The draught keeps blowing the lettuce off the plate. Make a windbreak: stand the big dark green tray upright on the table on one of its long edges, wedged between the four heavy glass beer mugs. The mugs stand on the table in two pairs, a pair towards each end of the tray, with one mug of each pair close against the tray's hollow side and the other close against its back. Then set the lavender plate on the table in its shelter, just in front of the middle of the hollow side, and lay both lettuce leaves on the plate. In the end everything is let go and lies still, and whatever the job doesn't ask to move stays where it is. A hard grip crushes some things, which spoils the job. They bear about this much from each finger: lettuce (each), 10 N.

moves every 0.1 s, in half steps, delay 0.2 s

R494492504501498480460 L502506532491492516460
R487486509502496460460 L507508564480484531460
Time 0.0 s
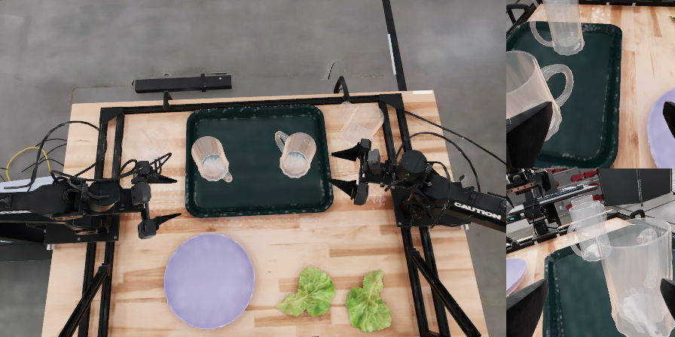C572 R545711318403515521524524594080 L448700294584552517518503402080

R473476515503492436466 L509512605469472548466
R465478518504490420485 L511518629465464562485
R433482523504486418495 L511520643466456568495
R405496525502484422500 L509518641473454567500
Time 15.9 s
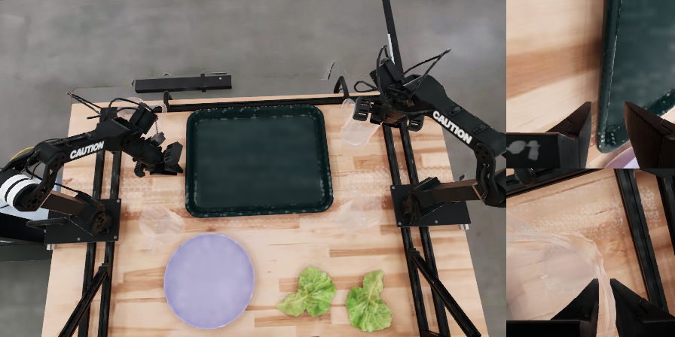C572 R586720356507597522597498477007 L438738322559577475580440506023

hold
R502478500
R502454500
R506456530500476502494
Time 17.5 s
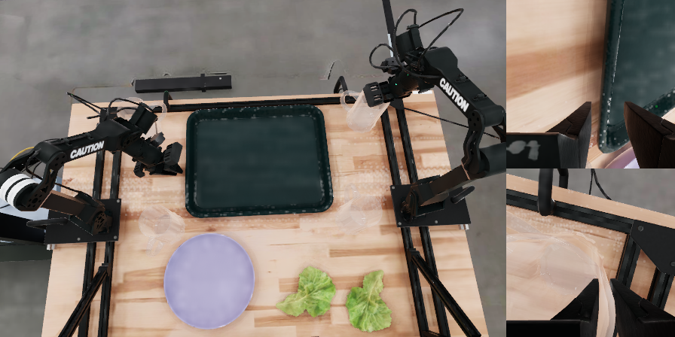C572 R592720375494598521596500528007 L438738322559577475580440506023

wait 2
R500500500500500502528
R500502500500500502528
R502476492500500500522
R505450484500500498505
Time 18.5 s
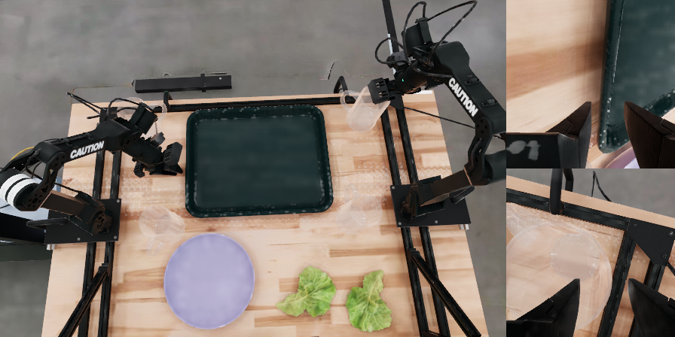C572 R592709372493597523596500528033 L438738322559577475580440506023

R447516393472502529493
R438536391472502529500
R429556398473502525500
R423562408473504523500
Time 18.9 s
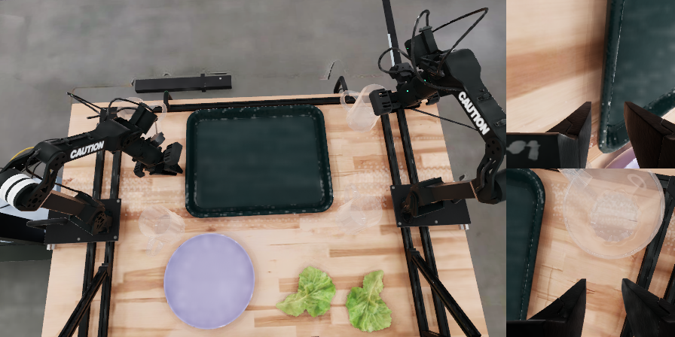C572 R584706355479597510595518526024 L438738322559577475580440506023

R418570418473504521500
R416574424475502521500
R425586440467502526500
R434596451458502532500
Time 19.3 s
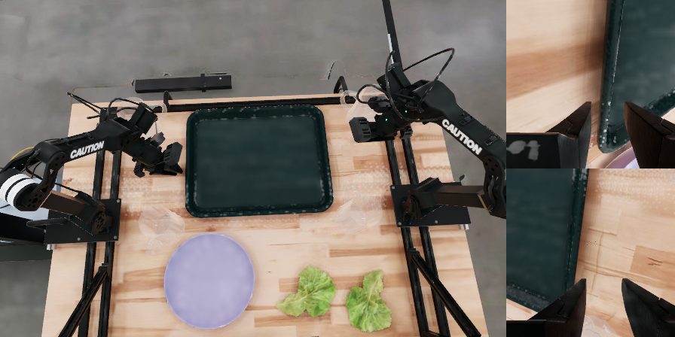C572 R568718337464593494591536519024 L438738322559577475580440506023

R457586472460502530500
R473570485467502524500
R490538495481500513500
R500514494492500504500
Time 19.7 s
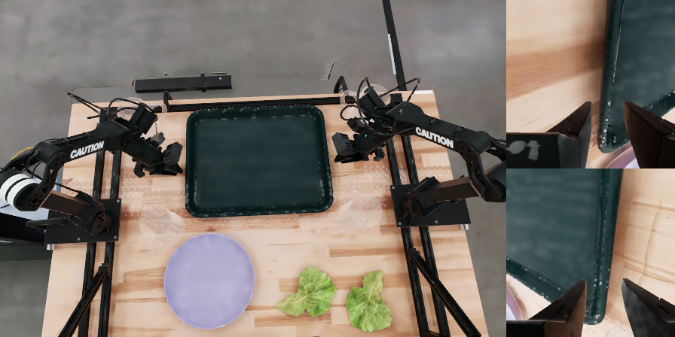C572 R557734329446580474582557505024 L438738322559577475580440506023

hold
hold
hold
hold
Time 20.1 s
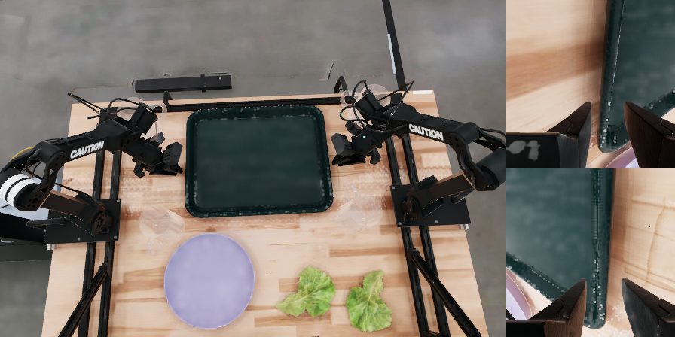C572 R556737328443576470580560502024 L438738322559577475580440506023

R496514494 L510512499
R489526489 L518524495
R485530487 L520528493
R485526489 L518526493
R484522491 L516524493
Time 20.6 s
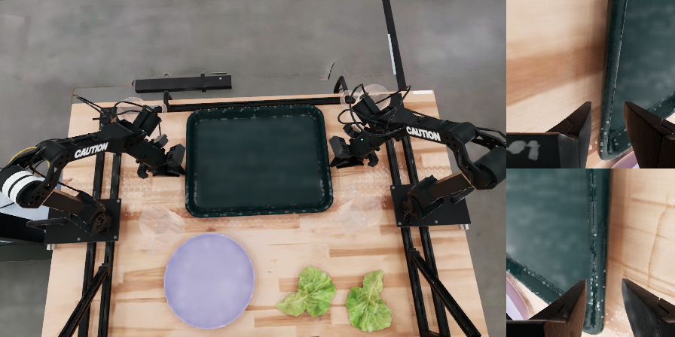C572 R555740327443576470580560502024 L440741321559577475580440505023

R484522491 L516524493
R490516495500500500476 L510516497502500500477
R496508498500500500476 L504506500502500500477
R498500502500500500487 L500502502500500502488
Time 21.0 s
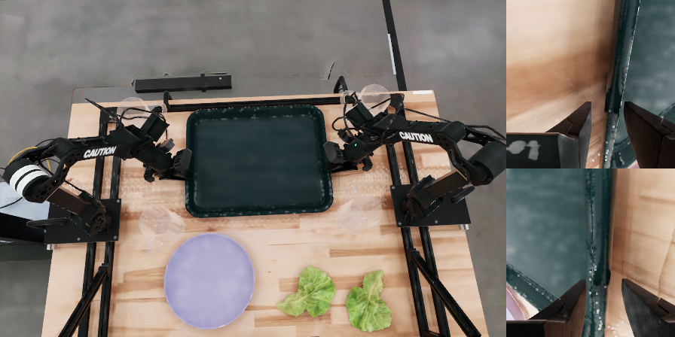C572 R552745325443576470580560502019 L443745320559577475580440505018

R500502500500500498490 L498502500500500502489
R500502500500500498490 L498502500500500500489
R502502500500500500490
hold
